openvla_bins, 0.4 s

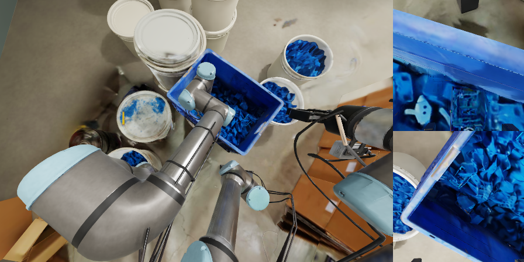R 369 -70 391, 1 -35 94, -100 -3 0, 87. L 30 -135 724, -3 33 94, -94 -34 9, 65. Camera 1308, -1 -13 -99

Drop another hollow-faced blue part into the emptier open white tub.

128 128 128 128 128 128 253 127 135 149 128 127 129 190
